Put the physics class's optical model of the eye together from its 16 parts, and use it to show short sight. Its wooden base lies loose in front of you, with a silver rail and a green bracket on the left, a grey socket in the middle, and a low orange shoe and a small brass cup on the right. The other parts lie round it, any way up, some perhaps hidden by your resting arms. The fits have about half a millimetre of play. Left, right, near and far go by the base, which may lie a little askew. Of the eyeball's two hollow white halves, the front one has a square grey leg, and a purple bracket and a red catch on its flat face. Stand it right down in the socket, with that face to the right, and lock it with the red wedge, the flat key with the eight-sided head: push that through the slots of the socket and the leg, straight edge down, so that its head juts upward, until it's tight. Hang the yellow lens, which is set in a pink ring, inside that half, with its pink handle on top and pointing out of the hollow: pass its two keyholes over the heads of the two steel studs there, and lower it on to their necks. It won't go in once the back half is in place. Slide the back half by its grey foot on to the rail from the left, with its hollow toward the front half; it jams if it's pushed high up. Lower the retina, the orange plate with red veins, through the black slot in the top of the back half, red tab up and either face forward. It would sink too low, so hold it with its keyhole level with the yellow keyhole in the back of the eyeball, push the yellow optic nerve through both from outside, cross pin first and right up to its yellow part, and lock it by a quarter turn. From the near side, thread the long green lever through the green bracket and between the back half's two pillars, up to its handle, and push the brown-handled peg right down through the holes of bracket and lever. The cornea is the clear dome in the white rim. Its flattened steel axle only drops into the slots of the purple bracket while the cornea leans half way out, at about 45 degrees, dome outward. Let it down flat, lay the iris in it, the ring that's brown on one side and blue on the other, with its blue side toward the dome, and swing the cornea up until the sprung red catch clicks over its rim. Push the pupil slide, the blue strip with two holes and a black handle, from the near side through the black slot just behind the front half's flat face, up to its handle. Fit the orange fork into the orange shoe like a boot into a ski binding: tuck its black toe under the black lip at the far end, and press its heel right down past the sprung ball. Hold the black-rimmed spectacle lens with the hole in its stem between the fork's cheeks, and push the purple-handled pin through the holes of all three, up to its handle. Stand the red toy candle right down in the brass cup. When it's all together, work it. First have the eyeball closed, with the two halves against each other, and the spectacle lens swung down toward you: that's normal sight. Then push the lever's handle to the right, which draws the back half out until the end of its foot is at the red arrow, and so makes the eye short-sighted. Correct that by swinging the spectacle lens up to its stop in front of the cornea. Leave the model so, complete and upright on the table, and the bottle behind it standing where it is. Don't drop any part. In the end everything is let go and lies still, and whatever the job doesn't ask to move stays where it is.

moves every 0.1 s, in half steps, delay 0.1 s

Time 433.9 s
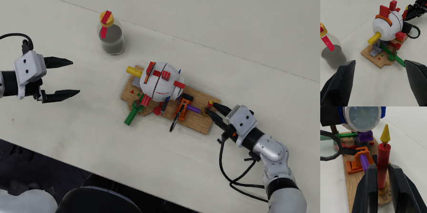C575 R524719307428525565567499574011e552679242 L454692315587543524527498404058e404656262

hold
R500498500500502500490
R500494500499504503490
R500496500
hold
R498502501
hold
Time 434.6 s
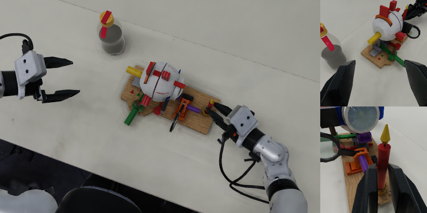C575 R524719307429525566568499573011e552679242 L454692315587543524527498404058e404656262

R498504501
R498506501
R499506498
R503504497
R501504497
R499504498
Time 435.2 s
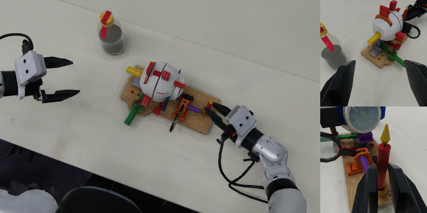C575 R524719307429524566568499573011e552679242 L454692315587543524527498404058e404656262

R497504499
R497504499
R498504501
R501504502
R501504504
R501504502
R503504501
R502504499
R502504499
R501504497
R499506498
R500510500
